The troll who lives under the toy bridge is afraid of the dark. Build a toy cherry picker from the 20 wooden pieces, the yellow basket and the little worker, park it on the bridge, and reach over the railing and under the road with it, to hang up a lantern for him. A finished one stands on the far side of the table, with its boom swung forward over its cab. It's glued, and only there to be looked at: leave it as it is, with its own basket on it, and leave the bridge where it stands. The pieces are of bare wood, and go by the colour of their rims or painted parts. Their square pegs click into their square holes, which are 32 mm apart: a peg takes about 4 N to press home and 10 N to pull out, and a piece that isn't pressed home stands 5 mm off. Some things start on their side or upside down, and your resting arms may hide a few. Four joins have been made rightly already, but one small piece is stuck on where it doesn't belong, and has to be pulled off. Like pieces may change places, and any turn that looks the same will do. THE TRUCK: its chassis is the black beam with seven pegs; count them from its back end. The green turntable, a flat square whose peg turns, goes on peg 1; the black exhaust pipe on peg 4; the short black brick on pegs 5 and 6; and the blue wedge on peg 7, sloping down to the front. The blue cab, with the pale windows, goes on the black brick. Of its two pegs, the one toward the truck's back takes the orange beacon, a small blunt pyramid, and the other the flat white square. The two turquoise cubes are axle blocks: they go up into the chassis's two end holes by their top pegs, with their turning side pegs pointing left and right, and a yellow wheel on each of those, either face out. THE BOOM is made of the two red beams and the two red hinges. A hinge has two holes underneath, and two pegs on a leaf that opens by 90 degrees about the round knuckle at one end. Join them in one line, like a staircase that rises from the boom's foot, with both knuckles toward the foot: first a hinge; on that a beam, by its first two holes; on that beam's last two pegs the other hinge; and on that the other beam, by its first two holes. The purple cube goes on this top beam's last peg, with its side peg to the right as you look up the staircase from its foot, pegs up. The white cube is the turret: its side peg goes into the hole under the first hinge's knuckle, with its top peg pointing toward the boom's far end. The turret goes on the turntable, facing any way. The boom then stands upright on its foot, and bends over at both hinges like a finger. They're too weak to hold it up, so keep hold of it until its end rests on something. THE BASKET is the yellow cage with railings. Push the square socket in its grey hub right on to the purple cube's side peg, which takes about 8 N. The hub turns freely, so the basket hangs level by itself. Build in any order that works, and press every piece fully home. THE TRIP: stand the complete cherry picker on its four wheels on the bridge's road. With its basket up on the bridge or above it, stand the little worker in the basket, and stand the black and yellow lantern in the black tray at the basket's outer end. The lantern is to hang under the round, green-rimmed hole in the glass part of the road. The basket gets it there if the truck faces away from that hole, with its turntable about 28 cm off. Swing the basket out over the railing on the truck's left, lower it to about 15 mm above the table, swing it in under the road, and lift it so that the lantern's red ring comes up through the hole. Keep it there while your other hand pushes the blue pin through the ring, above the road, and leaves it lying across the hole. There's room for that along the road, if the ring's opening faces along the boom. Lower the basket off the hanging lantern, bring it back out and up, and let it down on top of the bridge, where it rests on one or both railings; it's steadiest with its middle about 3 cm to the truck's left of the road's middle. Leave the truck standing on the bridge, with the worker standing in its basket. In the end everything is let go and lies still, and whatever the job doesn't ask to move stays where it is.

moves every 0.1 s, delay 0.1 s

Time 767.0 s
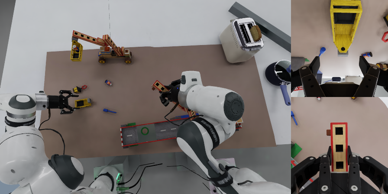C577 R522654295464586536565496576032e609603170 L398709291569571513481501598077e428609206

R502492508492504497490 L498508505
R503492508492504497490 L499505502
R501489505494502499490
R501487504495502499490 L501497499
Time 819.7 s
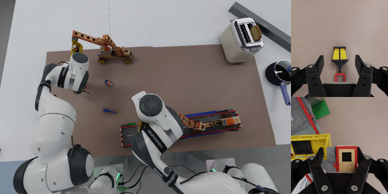C577 R502682265498600499525502597068e588616180 L383718316453586483467500594064e431616216

R500498500
R500497499
R500498499
hold
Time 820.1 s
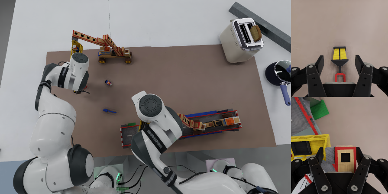C577 R502682266498600499526501597068e587616179 L383718316453586483467500594064e431616216

hold
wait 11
R500499499499500501460
R500499499499500501460
R501499499500500500460
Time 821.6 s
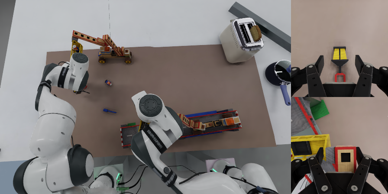C577 R502682265498600499526501597067e587616179 L383718316453586483467500594064e431616216

R501500499500500500460
R501502499500500500460
R501502499500500500460
R501502499500500500460
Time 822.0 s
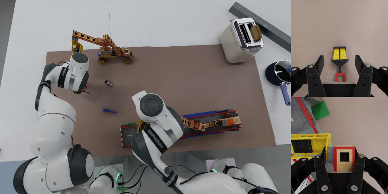C577 R502681265497600499526502597052e587616179 L383718316453586483467500594064e431616216

R501502499
R501502499
R501502499
R501502499
R501502499
R501502499
R502502499
R502502499
R502502499
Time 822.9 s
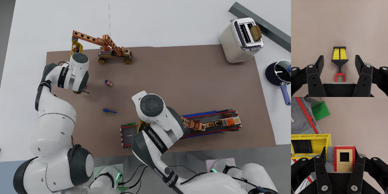C577 R502681265496600499526502597052e588616179 L383718316453586483467500594064e431616216

R502502500
R502502500
R502502500
R502502500
R502502500
R502502500499504499490
R502502500499507499490
R502502500500501499490
R502502499500494499490
R502502499500496499490
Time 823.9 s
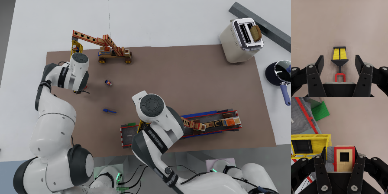C577 R502681265496600499527502596052e588616179 L383718316453586483467500594064e431616216

R503502500500500499490
R503502500497501499490
R503502500494501500490
R503502501500501499490
R503502501506501497490
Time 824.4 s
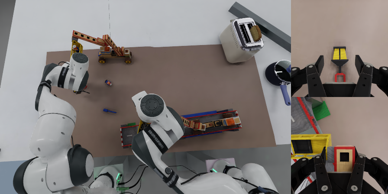C577 R502681265496600499526502597052e588616179 L383718316453586483467500594064e431616216

R502502501503501498490
R502502501500501498490
R502502501
R503502502
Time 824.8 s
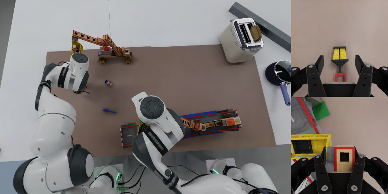C577 R502681265496600500526501597052e588615178 L383718316453586483467500594064e431616216

R502502502
R502502502
R502502502
R502502502
R502502502
R502502502
R502502502498501499515
R502502502498501499516
R502502502498501499516
R502502502498501499512
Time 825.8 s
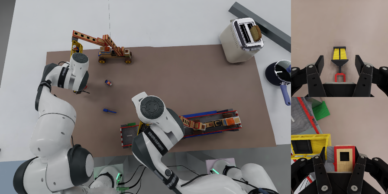C577 R502682264497600500526501597061e588615178 L383718316453586483467500594064e431616216

R500499504
R498496504
R497495503
R496495502
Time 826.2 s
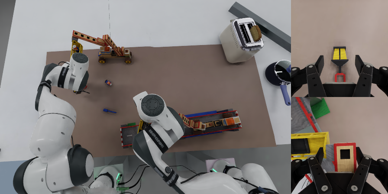C577 R503683265497600498527503596067e588616179 L383718316453586483467500594064e431616216

R496496502
R497498502
R499500502
R500502502
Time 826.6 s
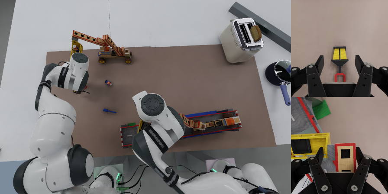C577 R502681265496600498527503596067e588616179 L383718316453586483467500594064e431616216

R500502502
R500502502
R500502502
R500502502
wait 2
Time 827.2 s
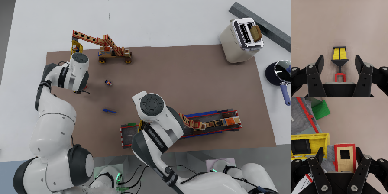C577 R502682265497600498527503596067e588616179 L383718316453586483467500594064e431616216

hold
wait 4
L500504500
L500509500
L500514500
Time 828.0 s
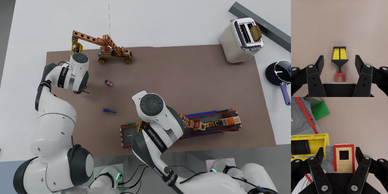C577 R502682265497600499527502596067e587616179 L383718316453587483467500594064e431616216

L500518500
L499519501
L499517502
L499514502
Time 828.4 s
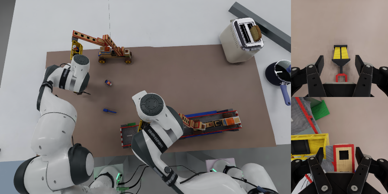C577 R502682265497600499526502596067e587616179 L383722315453587483468501595064e431617217

L499513502
L499512502
L498511502
L498510502
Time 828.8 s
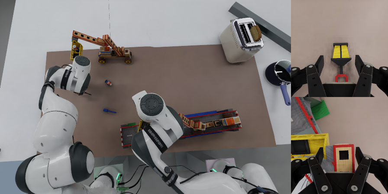C577 R502682265497600499526502596067e587616179 L383725315453587483468501595064e431618218

L498509502
L498507502
L498505502
L498504502
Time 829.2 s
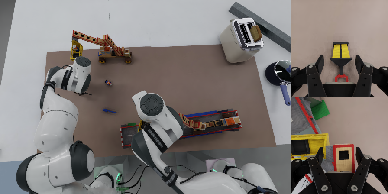C577 R502682265497600499526502596067e587616179 L383727315454587483468501595064e431618219

L498503502
L498502502
L498502502
L498500502
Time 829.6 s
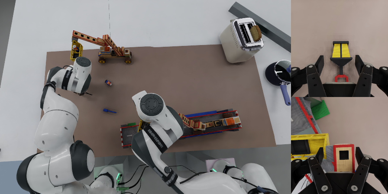C577 R502682265497600499526502596067e587616179 L384728315454587483467501594064e431618219

L498499502
L497498502
L498498502
L499499501
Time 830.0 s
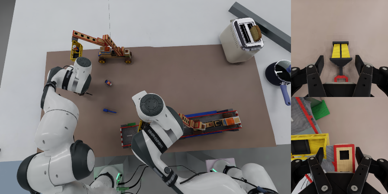C577 R502682265497600499526502596067e587616179 L383728315453587483467500594064e431619219

L499499501
L500499501500500500460
L500499501500500500460
L500500501500500500460
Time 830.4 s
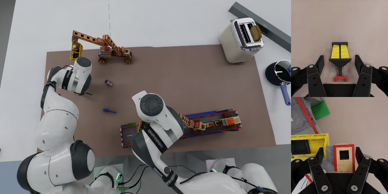C577 R502682265497600499526502596067e587616179 L383728316453586483467500594054e431619219

L500500500500500500460
L500501500500500500461
L500501500500500500461
L500501500500500500461
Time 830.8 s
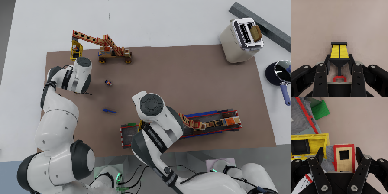C577 R502682265497600499526502596067e587616179 L383728316453586483467500594038e431619219

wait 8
R500495500 L500495500
R500490500 L500489500
R500479500 L500474500
R500468499 L501460499
R501461503 L501446496
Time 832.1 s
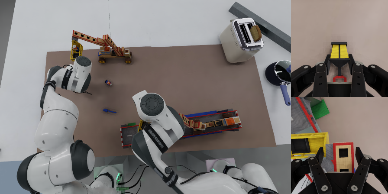C577 R503680265497600499527502596067e587616179 L383726317452586484467499594038e431618219

R501458508 L502436493
R505467523 L504433490
R508476536 L505434489498501498490
R508486536 L506450488498501497490
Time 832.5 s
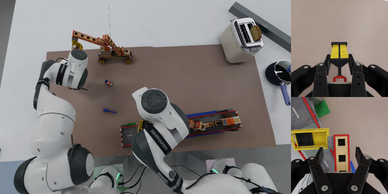C577 R504670267497600499526502596067e588616182 L381711319450585485466497594038e431616216

R507494542 L507456488498501497490
R506499545 L508459489498501496490
R505500544 L508461489497501496490
R513500544501502498500 L509457489498501495490
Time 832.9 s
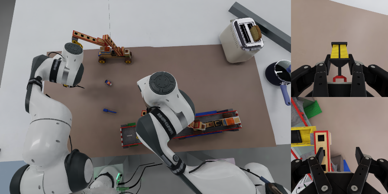C577 R508668278496600498527504596067e587618189 L381699318449585485466497594038e431613213

R520499543501505498500 L510454489499501494490
R518497533501505499500 L511462489499501493490
R526496521501508500500 L511472490500500490490
R533496512501510500500 L510483490501500487490
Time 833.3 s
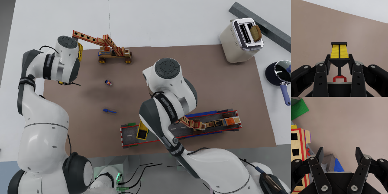C577 R514670289497600498531503595067e585621194 L380688319449585485466496594038e431612211

R541497506501513500500 L508490491502500486490
R546499500500515500500 L506497492504499483490
R550500495500517501500 L506501494506499482490
R553502492499517501500 L506504496508499481490
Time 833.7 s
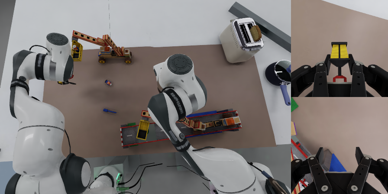C577 R525670293499600500542501591067e587619191 L380687319458590486463497593038e430612210

R542503491499514501500 L507502495507500484490
R542505491499513501500 L508503494507501484490
R543506492499514500500 L510505494507501483490
R548507494500516500500 L511507494508500481490
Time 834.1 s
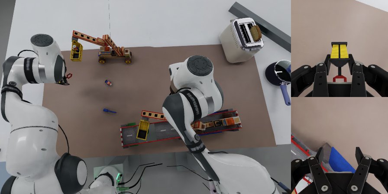C577 R536669291498600500553501585067e592613185 L379690320469594491460496592038e428612210

R539507494499513500500 L510504492507500484490
R540509494499513500500 L509503493508500484490
R542510494499514500500 L511503494509500483490
R548510495499515499500 L512504495509500482490
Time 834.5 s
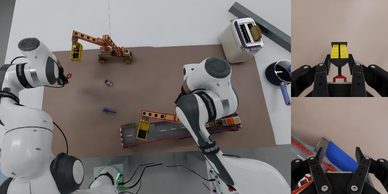C577 R550669290498600501565501576067e597609180 L378694322483598497457495590038e425612209

R539510496499512499500 L511501493508501485490
R539512496499513499500 L511501493508501485490
R541514497499514499500 L512502495509500484490
R547514497500516498500 L512503496510500482490
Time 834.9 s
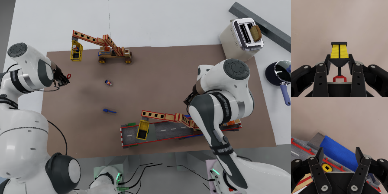C577 R562670289498600501575501566067e601607175 L378698322495600503455495589038e422612209

R540514498500513498500 L511501495509500485490
R541515498500513497500 L509502496509500485490
R544515499500514496500 L510503498510500483490
R547516499500515495500 L511504500511499482490
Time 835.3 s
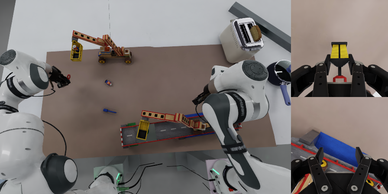C577 R573670288495600500583504556067e604605172 L378701322508599510452495588038e420612208

R546515499501515495500 L508508502513498479490
R541514498501513494500 L506511504515498477490
R528513497501510494500 L504514506516497475490
R518512497501506494500 L503516508516497475490
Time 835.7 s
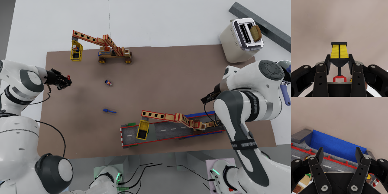C577 R584672289495600499589505546067e605605170 L378704323527594520448496586038e416613207

R510512498501504494500 L502516510517496475490
R508511498501503494500 L503514511517496475490
R507511499501503495500 L504513511517496476490
R508511499501503495500 L504512510516497476490
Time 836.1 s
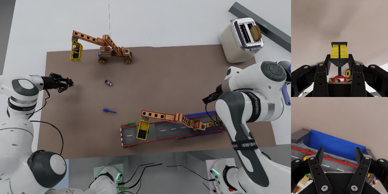C577 R586672288496600500590504544067e604605169 L376712325546582534443498582038e409616208

R507510499501502495500 L506504508512498482490
R506507499501501496500 L506501508510499487490
R503504500500500497500 L507497509509500490490
L507495510509500491490
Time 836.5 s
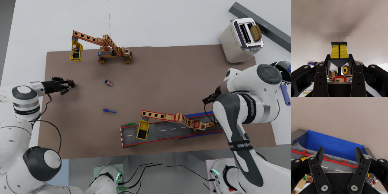C577 R588674288499600501591501542067e603606168 L376719325557571541440501580038e403621210

L506495509509500492490
R500499502 L504495508508500493490
R500498502 L504495508507500494490
R500498502 L504494508507501495490
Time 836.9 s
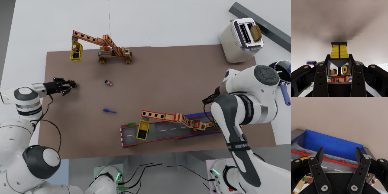C577 R588675287501600501591499542067e603606168 L376722325560567544439502580038e401622211

R500498502 L505494508507501496490
R500498502 L505493508507501496490
R499498502 L504491508506500496490
R499498501 L504491507506500496490
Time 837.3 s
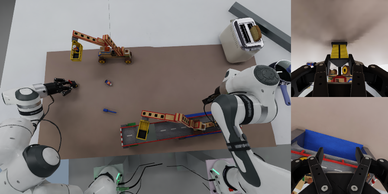C577 R588675288501600501591499542067e603606168 L376724326561566544440502580038e400623211

R499498501 L504491507506500497490
R498499501 L504491507506500497490
L505491507506501497490
L504491507506501497490
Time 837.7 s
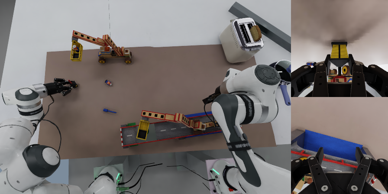C577 R588674288501600501591499542067e603606168 L376724326561566545440502580038e400624211

L504491506505500497490
L502492504503500498490
L501494502
L500496501
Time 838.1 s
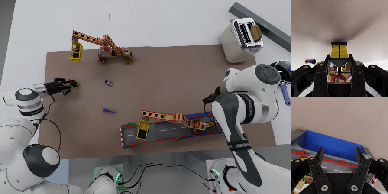C577 R588674288500600501591500542067e603606168 L377722327562562547440500580038e400624211

L500497500
hold
hold
hold
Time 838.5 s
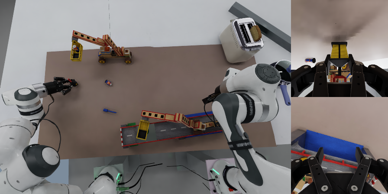C577 R588675288500600500591500542067e603605169 L377721328563562547440500580038e399624211

hold
L500502499
L500505499
L500507499499500499490
L500509499
L499510499
L499509500
L499506500
L499504501
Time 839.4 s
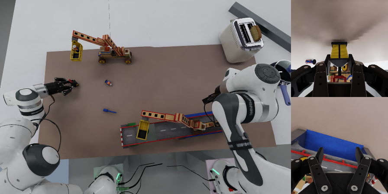C577 R588675288500600500591500542067e603605169 L377723327563562547440501580038e399625212

L499502501
L499502501
L499502501
L499502501
L499502501
L499502501
L499502501
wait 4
L500501500500500500515
L500501500500500500515
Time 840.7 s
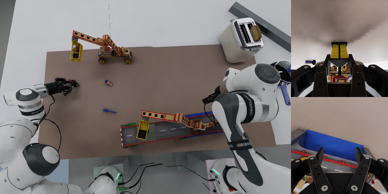C577 R588675288500600500591500542067e603605169 L377724327563561547440501580038e399625212

L500501500500500500515
L500501500500500500511
hold
L499497501
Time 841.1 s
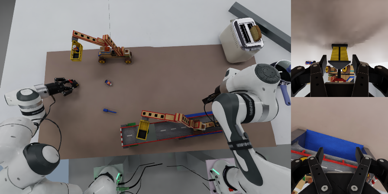C577 R588675288500600500591500542067e603605169 L377725327564561547440501580053e398626212

L500496500
L500497500
L501498499
L501498499
